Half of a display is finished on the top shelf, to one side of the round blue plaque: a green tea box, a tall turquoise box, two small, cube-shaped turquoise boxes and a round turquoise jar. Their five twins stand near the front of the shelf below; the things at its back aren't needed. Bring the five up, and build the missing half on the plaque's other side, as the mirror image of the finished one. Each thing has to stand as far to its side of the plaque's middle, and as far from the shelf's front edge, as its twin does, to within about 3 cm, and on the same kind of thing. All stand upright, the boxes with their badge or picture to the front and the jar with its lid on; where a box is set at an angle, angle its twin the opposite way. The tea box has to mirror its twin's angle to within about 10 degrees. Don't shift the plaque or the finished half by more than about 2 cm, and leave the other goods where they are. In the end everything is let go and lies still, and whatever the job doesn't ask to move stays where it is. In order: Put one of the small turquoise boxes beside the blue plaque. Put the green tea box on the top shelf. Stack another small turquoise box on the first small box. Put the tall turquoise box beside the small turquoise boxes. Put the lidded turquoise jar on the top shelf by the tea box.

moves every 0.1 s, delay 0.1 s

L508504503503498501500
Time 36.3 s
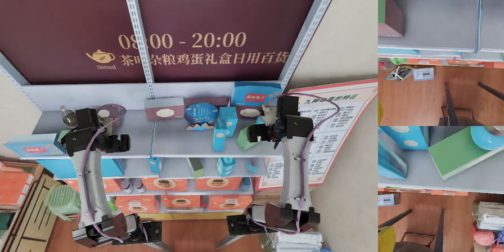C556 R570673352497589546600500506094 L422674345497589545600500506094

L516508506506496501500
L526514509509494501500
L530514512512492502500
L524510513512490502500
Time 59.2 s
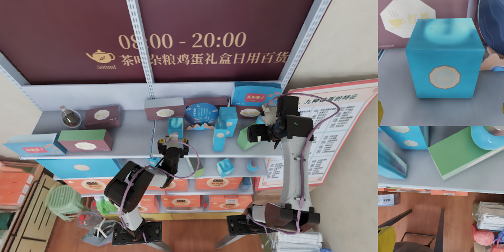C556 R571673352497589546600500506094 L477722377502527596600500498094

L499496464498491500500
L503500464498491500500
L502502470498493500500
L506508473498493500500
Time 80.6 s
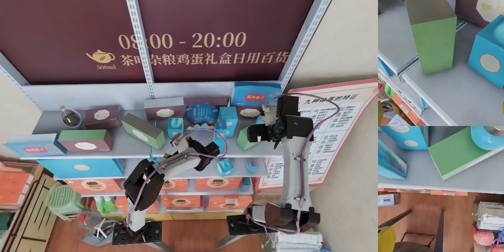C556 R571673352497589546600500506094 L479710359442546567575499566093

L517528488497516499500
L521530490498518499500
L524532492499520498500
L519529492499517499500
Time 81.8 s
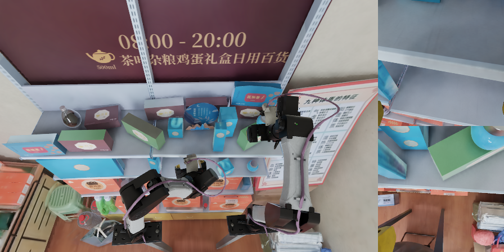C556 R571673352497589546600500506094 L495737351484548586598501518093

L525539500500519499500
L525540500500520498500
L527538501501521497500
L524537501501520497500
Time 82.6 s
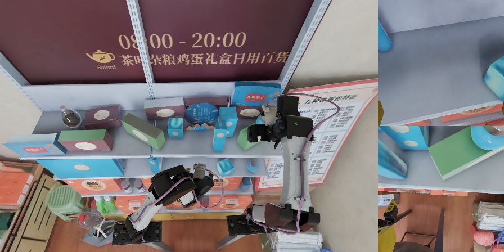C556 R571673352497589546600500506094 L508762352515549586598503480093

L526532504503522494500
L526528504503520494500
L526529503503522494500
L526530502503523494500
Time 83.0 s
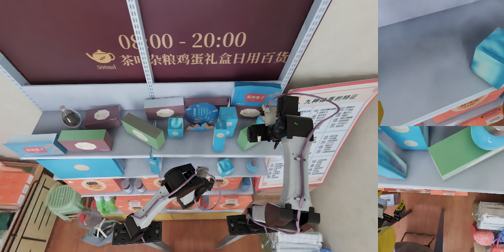C556 R571673352497589546600500506094 L514774353531549581593503463093

L522527501503521495500
L521530500502523496500
L524530500502525496500
L520524500501521496500
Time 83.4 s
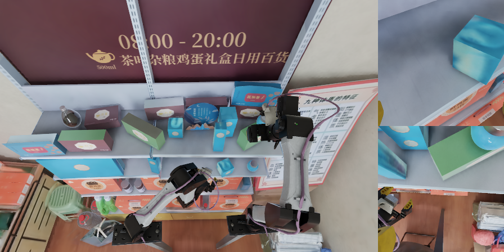C556 R571673352497589546600500506094 L521784355547547575584502446093

L518525498500522498500
L518524497500524499500
L519524500499524499500
L514524500498523501500
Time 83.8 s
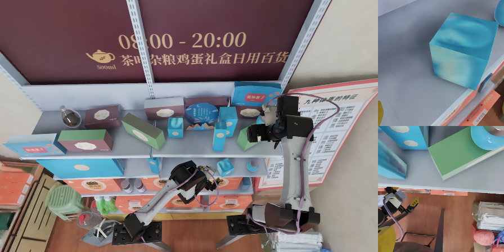C556 R571673352497589546600500506094 L528790359561544566573501432093

L510522497496521503500
L508522494496520504500
L506522493495519505500
L504523494494518505500
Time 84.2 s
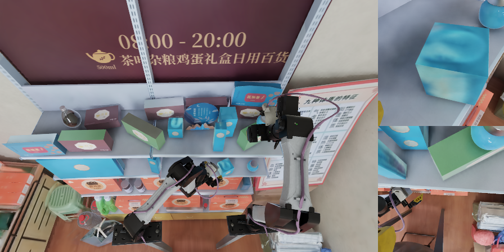C556 R571673352497589546600500506094 L534791364571544555561502420093

L504523495494517505500
L504522496494516505500
L501521493494513505500
L500522490494511504500
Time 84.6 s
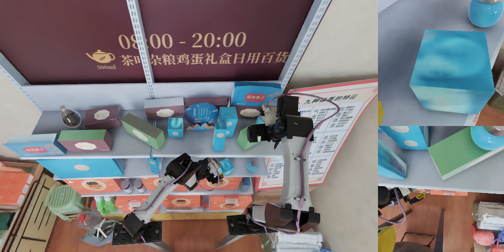C556 R571673352497589546600500506094 L538792368576547545550503413093

L498522489495508504500
L499520491495507503500
L499519493496506502500
L499520493495506502500
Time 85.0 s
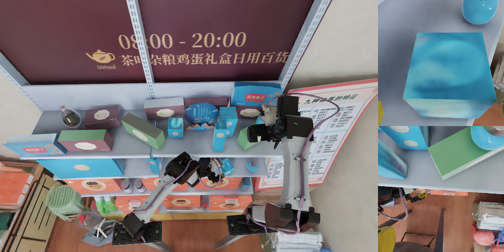C556 R571673352497589546600500506094 L541793369577550540545503411093

L498520493495506502500
L496520492495505502500
L493520490496504501500
L491520489496503501500
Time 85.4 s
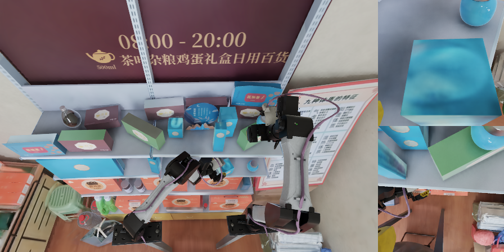C556 R571673352497589546600500506094 L543793370578551537542503409093

L490519489496503501500
L491517490496503500500
L492516490497503500500
L493514492497502500500
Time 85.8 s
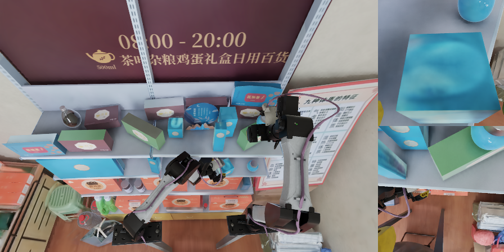C556 R571673352497589546600500506094 L542795369578552535541501409093

L496508495
L499500498
L501496500
L500497500
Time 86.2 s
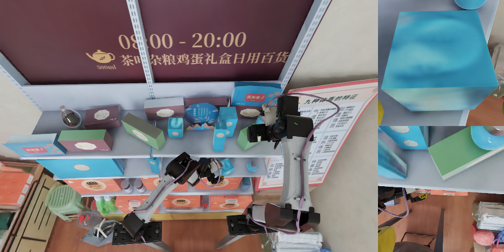C556 R571673352497589546600500506094 L541798367578553533539499408093

hold
hold
hold
hold
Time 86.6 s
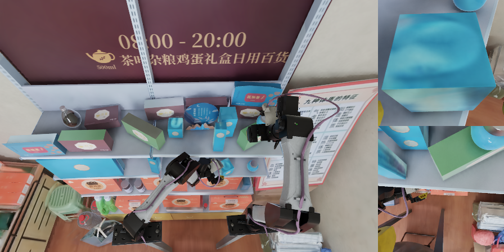C556 R571673352497589546600500506094 L541798367578553533539499408093

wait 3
L506500502499500501500
L511501504
L519503508
L524505512
L517510506
L513516500497499503500
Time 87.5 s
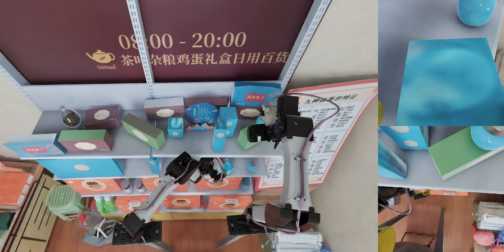C556 R571673352497589546600500506094 L546795372580549534539501408093

L510519498497499503500
L509517499497499503500
L506512499497499503500
L503509498497498503500
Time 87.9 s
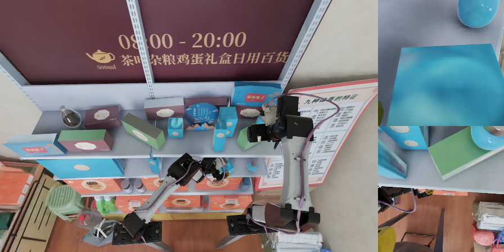C556 R571673352497589546600500506094 L549798373580550534538501408093

L503508498498498502500
L503507498498498502500
L503507498
L502506498
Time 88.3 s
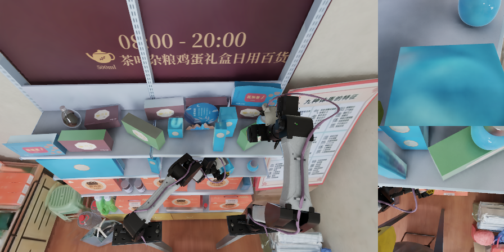C556 R571673352497589546600500506094 L550798373579551534539501408093

L500505498498499501460
L499504499499500501460
L499502500500500500479
L499502500500500500486
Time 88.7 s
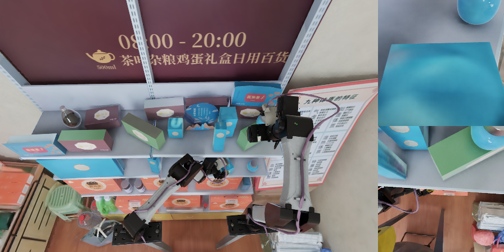C556 R571673352497589546600500506094 L550799372578552534540500408068

L498502500500500500487
L499502500500500500487
L499502500
L499491500
L498481499
L498482499
L499482500
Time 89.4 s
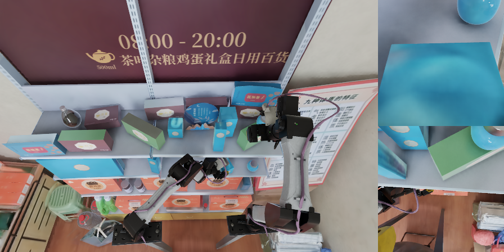C556 R571673352497589546600500506094 L550799372578552534540500408067

L503482503
L503482504
L503483504
L503482504
L504483504
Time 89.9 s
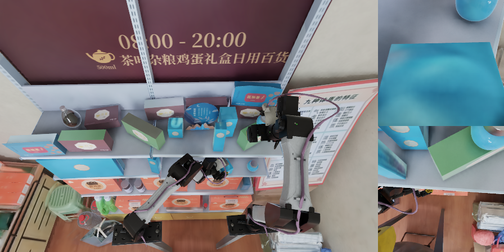C556 R571673352497589546600500506094 L549799371578554533540499408067

L505484505
L506484506503500497490
L506485507503500497490
L506488506503500497490
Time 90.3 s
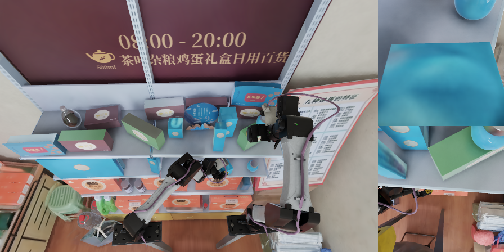C556 R571673352497589546600500506094 L548798371577555532540498408067

L505491504503500497490
L503495503
L503496503
L502497502
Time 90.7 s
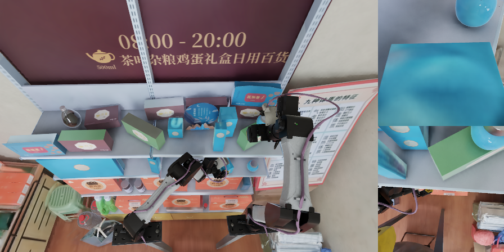C556 R571673352497589546600500506094 L549796371577554533540499408067

L502498501
hold
hold
hold
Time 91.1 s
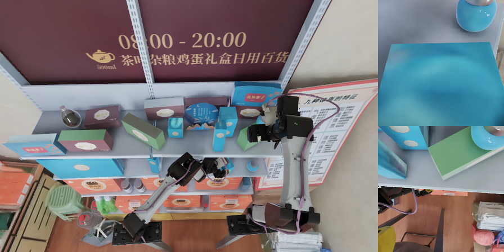C556 R571673352497589546600500506094 L550795372578552534540500408067

hold
L499502500
L499502500
L500502500
L500502499
L500502499
L499502500
L497496493500499500490
L495490485500497500490
L492486477500496499490
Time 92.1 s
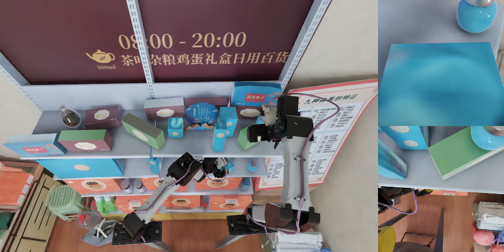C556 R571673352497589546600500506094 L549795372578552535541500409067

L494479473501496498490
L499468477503495495490
L500462483504493494490
L497459481504492493490
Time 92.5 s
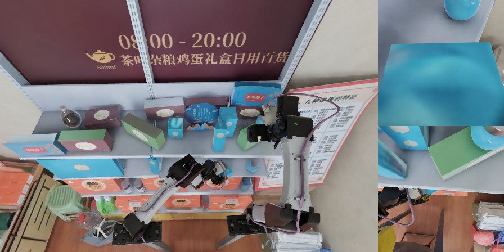C556 R571673352497589546600500506094 L546793362576554536543499410067

L493459477504491494490
L488463472503492496490
L486466469502492497490
L486469472501493497490
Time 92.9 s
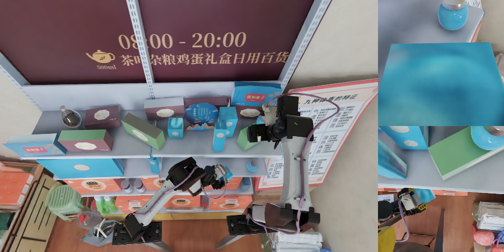C556 R571673352497589546600500506094 L543784352575552542549500413067

L484469473500494498490
L482470474500496499490
L480471473499497500490
L478464474
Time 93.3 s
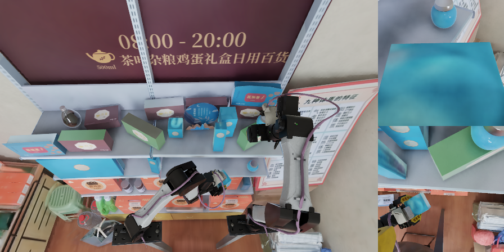C556 R571673352497589546600500506094 L538776342573553544551500414067

L476458474
L473448477
L471443481
L467443487500500501490
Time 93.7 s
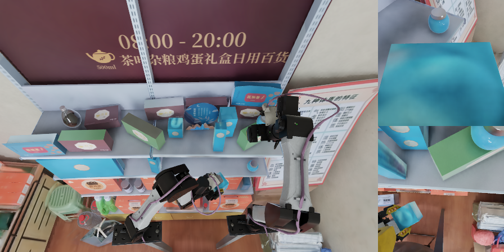C556 R571673352497589546600500506094 L531760334574551544552499414067

L464448491498501504490
L461455495497503506490
L457461499496505509490
L455469501495507511490
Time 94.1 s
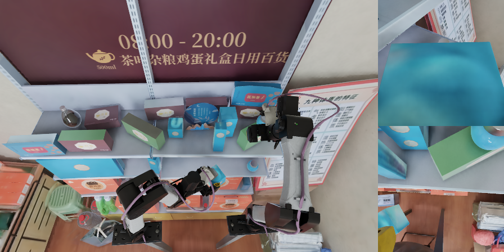C556 R571673352497589546600500506094 L523734334577543548553500415067

L455475501493509512490
L458479505492511512490
L463476510492513511490
L467474515493514509490
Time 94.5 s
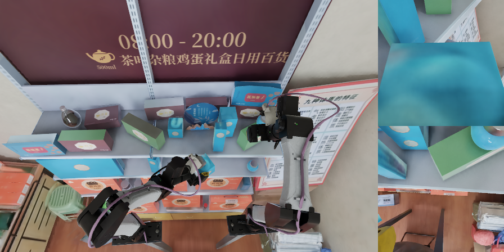C556 R571673352497589546600500506094 L509717341576545547552502415068

L469474517493515507490
L470477519493516506490
L472479522493516505490
L478487520492516504490
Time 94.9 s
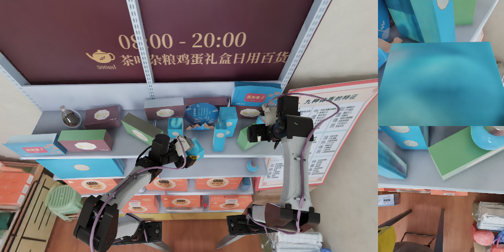C556 R571673352497589546600500506094 L497702355576547544548505412068

L482495515491515503490
L485498512491514502490
L492503501492512501490
L492500505493511500490
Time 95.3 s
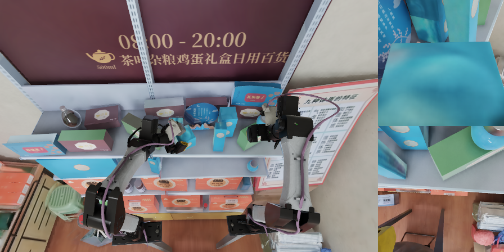C556 R571673352497589546600500506094 L490696367577550539542506409068

L491498510493511500490
L489494520493511499490
L490498512493509499490
L492501509492510499490
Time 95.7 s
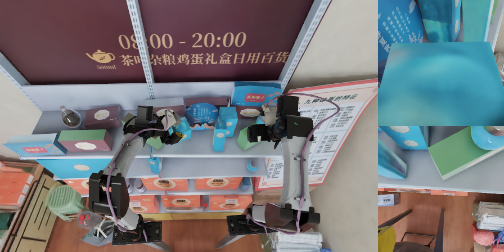C556 R571673352497589546600500506094 L485692376578552535537507407068

L493502510491511498490
L491499521492512498490
L487502525492512498490
L488506521491512498490
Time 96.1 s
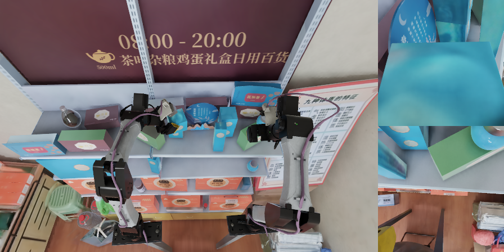C556 R571673352497589546600500506094 L481689387579553531531508405068

L493509511490512497490
L497515502489512496490
L499518497488512496490
L499518496489511496490
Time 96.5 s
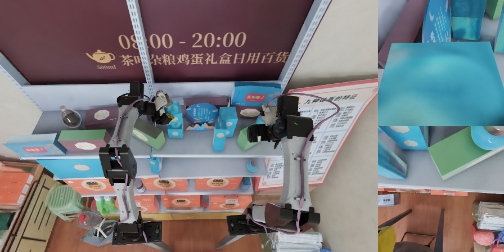C556 R571673352497589546600500506094 L476689397580554526524510404068

L500517493489509495490
L501517488489508495490
L503516486489507494490
L504515487490507494490
